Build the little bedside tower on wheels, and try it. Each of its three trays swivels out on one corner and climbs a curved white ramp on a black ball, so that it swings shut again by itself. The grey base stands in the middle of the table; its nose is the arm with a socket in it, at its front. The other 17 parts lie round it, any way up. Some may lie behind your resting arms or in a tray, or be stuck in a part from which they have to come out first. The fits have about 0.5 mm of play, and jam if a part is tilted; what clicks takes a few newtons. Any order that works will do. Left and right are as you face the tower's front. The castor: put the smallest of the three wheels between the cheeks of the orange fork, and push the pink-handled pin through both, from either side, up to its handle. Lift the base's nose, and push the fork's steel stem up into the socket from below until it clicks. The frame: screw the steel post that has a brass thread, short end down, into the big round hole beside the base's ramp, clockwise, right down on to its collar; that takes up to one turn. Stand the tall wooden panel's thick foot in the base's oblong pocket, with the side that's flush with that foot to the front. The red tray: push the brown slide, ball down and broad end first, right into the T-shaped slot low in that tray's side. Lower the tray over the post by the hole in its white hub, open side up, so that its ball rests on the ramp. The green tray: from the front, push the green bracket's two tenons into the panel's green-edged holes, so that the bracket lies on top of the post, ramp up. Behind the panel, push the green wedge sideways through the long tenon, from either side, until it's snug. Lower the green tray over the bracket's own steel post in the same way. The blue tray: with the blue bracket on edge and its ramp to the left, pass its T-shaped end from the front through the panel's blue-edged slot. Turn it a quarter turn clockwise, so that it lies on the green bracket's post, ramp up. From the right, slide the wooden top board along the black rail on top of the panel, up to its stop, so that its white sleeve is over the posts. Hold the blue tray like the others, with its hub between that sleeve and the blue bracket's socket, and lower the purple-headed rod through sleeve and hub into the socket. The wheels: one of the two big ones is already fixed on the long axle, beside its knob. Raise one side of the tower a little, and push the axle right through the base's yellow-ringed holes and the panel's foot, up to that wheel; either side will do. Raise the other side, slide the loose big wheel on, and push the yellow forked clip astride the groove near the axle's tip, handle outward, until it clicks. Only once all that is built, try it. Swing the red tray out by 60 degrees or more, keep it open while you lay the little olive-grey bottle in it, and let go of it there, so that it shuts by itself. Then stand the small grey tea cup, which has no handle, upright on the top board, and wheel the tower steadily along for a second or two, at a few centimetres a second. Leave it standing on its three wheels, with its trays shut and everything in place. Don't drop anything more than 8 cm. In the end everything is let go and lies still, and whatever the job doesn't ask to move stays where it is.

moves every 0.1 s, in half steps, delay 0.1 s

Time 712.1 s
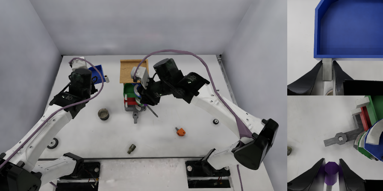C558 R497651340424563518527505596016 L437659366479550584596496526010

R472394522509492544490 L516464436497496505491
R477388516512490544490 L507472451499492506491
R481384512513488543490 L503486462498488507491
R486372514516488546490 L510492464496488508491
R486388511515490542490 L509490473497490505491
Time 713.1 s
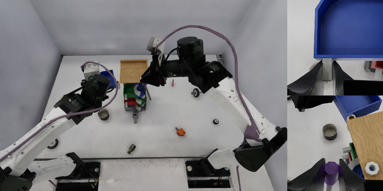C558 R498620347406530518521504598016 L452653355483551584598498521010

R481396543520470538490 L478496495501486507491
R479436535514476527490 L477496493501488507491
R485450532513476523490 L478496495501488507491
R491456530513476520490 L478496495501490507491
R496452537516476520490 L478496495501490507491
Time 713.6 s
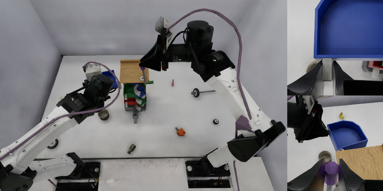C558 R497607354401513510510500599016 L453653355482551584598498522010

R499458537516478518490 L478496495501490507491
R497468528514478514490 L479496496501490507491
R496472521513480513490 L479496496501490507491
R496478514510484510490 L479496496501490507491
R496490514509488508490 L479496496501490507491
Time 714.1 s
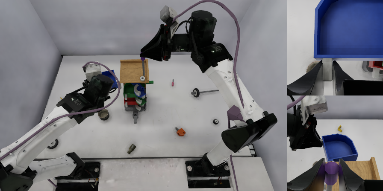C558 R498601360400505503502495600016 L453653355482551584597498522010

R496500514508490507490 L479496496501490507491
R497508515508492507490 L481496495499492506491
R498518520505492506490 L486498496501494504491
R498524520504494505490 L492502496
R498520517501494504490 L496502498
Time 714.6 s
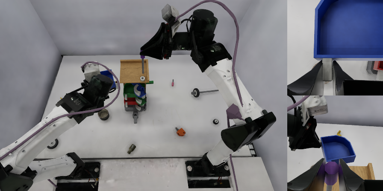C558 R498600360400503500499491600016 L451652355478550584597499525010

R497512512502496503490 L496502498
R497508510 L496504498
R497510510 L498504497
R497510510 L498504497
R497510510 L498504497
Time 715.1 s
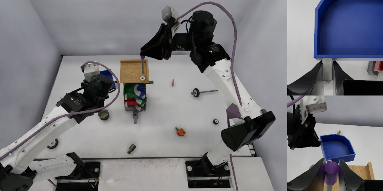C558 R498601361400502499499491600016 L451652355478550584597500526010

R497510510 L496504498
R497508510 L496504498
R498508507 L498504497
R498508507 L499504498
R498508507 L499504498
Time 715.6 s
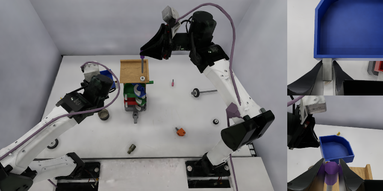C558 R498602361400501497497489599016 L451652355477550584597500526010

R499506506 L498504497
R499506506 L498504497
R499506506 L498504497
R497506505 L498504497
R497506505 L498504497
R498506504 L498504497
R498504504 L498504497
R498504504 L498504497
R498504504 L498504497
R498504504 L499504498
R498504504 L499504498
R498504504 L499504498
R500504503
hold
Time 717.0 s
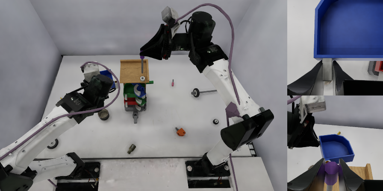C558 R497602362400501497497490599016 L450652355477550584596500526010

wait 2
R502504499497500500490 L509504495
R503510498 L521504494496500501491
R503514498496500501490 L531504494
R505512496 L536500497
R505500491 L542492502
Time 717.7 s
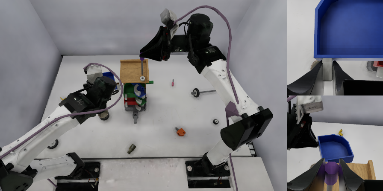C558 R497606363400502497497494600016 L453654353478551583597502525010

R506486488 L544486504
R506480485505498503490 L547486504
R506478485505498503490 L545490505
R506480485505498503490 L545492505
R506480485505498503490 L545490505
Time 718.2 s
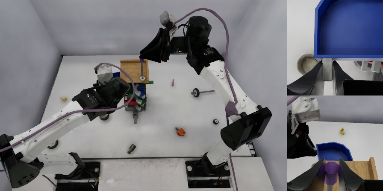C558 R497607363400501497497495600016 L463653353478552583597501524010

R506482485 L545490505
R506482485 L545490505
R506482485 L542490505
R506482485 L542492505
R506484485 L544494504503498495491
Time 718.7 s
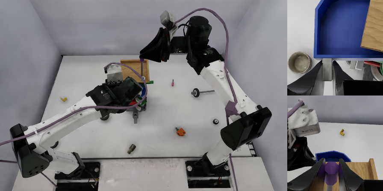C558 R497607363400501497497495600016 L469653354475551582596505526010

R506484485 L549496504503500490491
R506484485 L552498505502502486491
R506482485 L555498505500504484491
R506482485 L551498506500504484491
R506482485 L551500506500504484491
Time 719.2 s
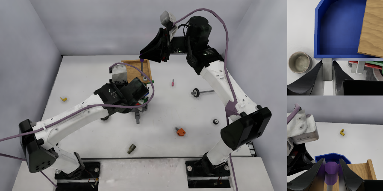C558 R497607363400501497497495600016 L472653354472549582596508528010

R506482485 L551500506500504484491
R506482485 L551502506502504486491
R506482485 L546500507502504486491
R506484488 L543500507502504486491
R504488492 L542498508500504484491
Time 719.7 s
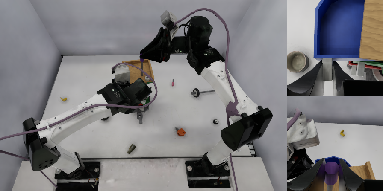C558 R498606362400500497497494600016 L474653353472549583596508528010

R500496497 L543498509502504483491
R500502503 L543498509502504483491
R498504504 L542498508502504483491
R498504504 L543498509502504483491
R498504504 L543498509502504483491
R498504504 L543498509502504483491
R498504504 L542498508502504483491
R498504504 L542498508502504483491
